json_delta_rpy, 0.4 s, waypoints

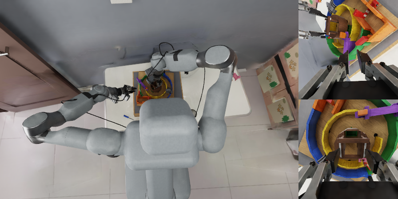R 437 -21 193, -1 1 -100, 87 49 0, 54. L 398 136 198, 34 -66 -67, -54 44 -71, 17. Camera -43 50 1316, 31 -1 -95, -5 -100 0

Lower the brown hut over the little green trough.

{"right": {"position": {"x": -1.6, "y": 1.7, "z": -7.0}, "rotation": {"roll": -0.7, "pitch": 0.1, "yaw": 0.0}, "grip": 0.13}, "left": {"position": {"x": -0.2, "y": -0.2, "z": 0.4}, "rotation": {"roll": 0.1, "pitch": 0.1, "yaw": -0.9}, "grip": 0.19}}
